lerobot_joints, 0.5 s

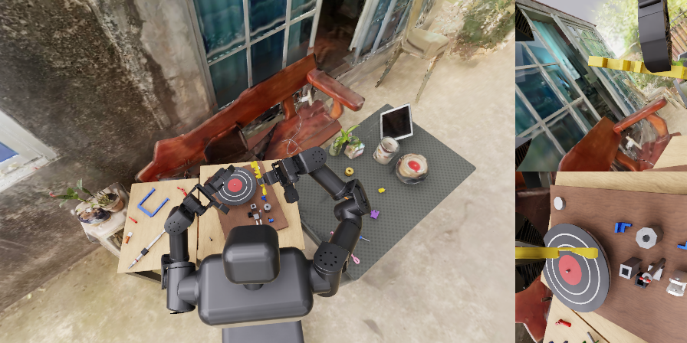R joints -67 -38 45 -101 25 -67 82, 441 -64 253, 31 42 -85, -49 84 24, 12. L joints -12 17 4 -129 -79 -46 -33, 497 68 314, 77 -63 -5, 35 49 -80, 94. Camera -93 -20 1300, 49 -3 -87, -9 -100 -2
{"right_j1.pos": -66.6, "right_j2.pos": -38.0, "right_j3.pos": 44.6, "right_j4.pos": -101.3, "right_j5.pos": 24.8, "right_j6.pos": -66.6, "right_j7.pos": 82.3, "right_grip.pos": 13, "left_j1.pos": -11.8, "left_j2.pos": 17.0, "left_j3.pos": 3.7, "left_j4.pos": -129.0, "left_j5.pos": -78.7, "left_j6.pos": -46.0, "left_j7.pos": -33.0, "left_grip.pos": 100}

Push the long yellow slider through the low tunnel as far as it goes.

{"right_j1.pos": -66.6, "right_j2.pos": -38.0, "right_j3.pos": 44.6, "right_j4.pos": -101.3, "right_j5.pos": 24.8, "right_j6.pos": -66.6, "right_j7.pos": 82.3, "right_grip.pos": 0, "left_j1.pos": -15.0, "left_j2.pos": 15.7, "left_j3.pos": -2.0, "left_j4.pos": -129.5, "left_j5.pos": -84.5, "left_j6.pos": -53.3, "left_j7.pos": -28.3, "left_grip.pos": 100}
